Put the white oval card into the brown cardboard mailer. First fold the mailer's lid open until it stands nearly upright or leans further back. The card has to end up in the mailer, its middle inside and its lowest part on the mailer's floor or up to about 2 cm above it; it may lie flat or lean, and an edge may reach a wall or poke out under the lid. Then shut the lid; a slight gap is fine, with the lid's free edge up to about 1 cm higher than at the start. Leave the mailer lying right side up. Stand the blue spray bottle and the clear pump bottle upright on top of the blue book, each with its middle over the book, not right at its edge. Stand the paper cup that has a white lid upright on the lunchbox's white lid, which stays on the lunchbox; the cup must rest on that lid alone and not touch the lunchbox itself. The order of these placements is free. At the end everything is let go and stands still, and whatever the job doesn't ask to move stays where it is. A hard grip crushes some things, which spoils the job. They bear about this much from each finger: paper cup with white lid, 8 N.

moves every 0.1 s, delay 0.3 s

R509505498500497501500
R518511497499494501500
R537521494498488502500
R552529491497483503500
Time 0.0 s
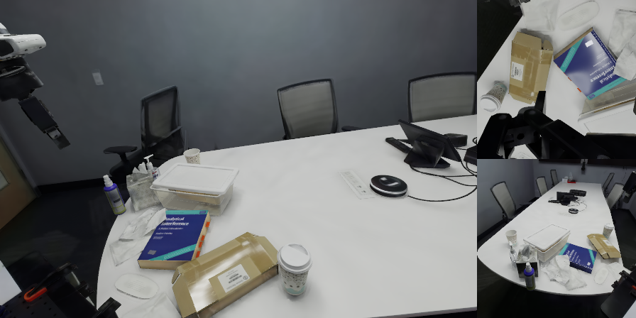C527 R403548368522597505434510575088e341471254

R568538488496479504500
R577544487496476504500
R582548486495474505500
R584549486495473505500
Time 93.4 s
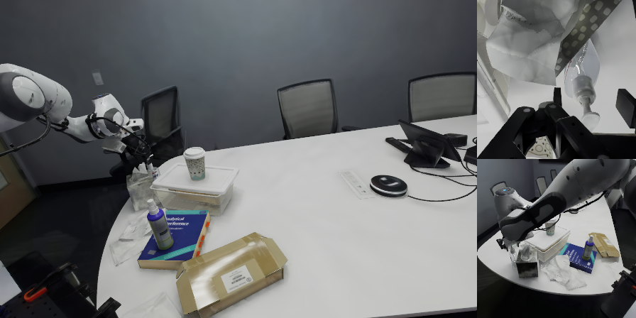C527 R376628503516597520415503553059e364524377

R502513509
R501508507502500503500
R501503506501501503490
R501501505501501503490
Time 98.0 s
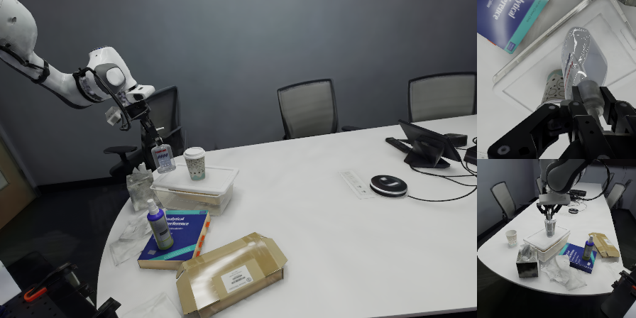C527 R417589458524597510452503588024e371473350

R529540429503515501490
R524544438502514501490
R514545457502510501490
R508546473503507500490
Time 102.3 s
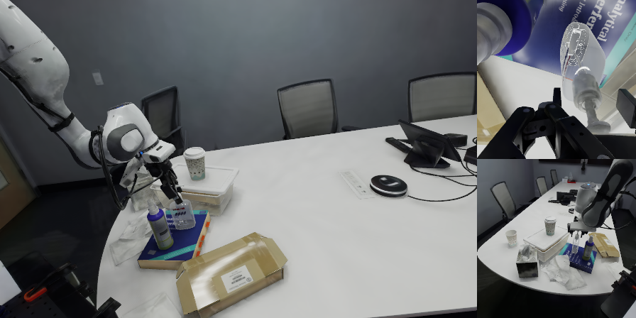C527 R437624420525597506477500597060e379476354

R481435490
R481438485
R482445482498500503500
R484459481498500503500
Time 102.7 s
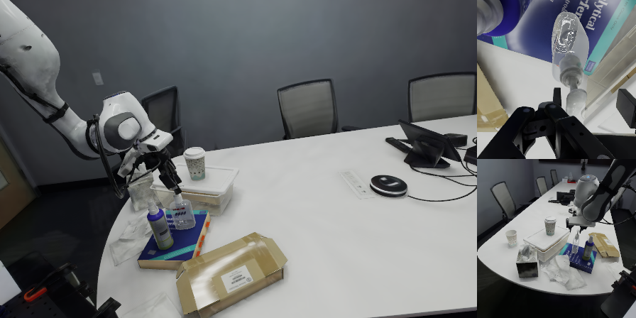C527 R437614424527596507477499597060e377472349

R486470481498500503500
R488482483498500502500
R489490484497501502500
R490495486497501502500
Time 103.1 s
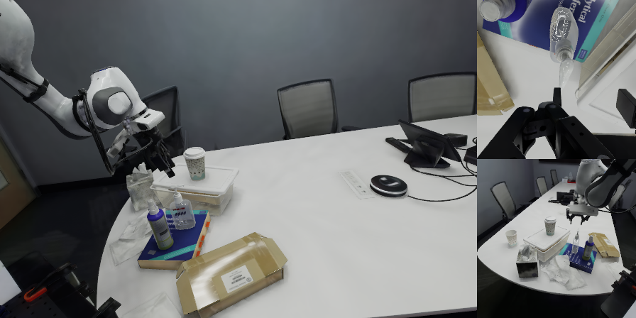C527 R435599424527596508477499597060e375464339

R490497487497500502500
R491496488
R491496488
R492496490
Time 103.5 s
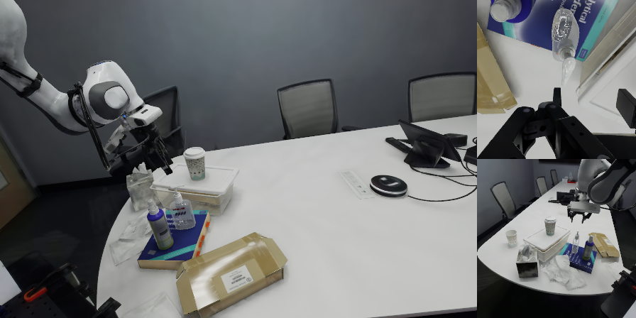C527 R435596422527596508477499597060e376463336

R495496493
R497497496
R500498498
hold
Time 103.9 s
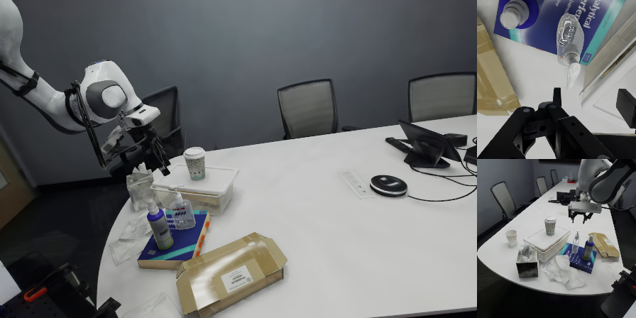C527 R433596420526597506477501597060e376462334

hold
R501501502
R501501502
R501501502
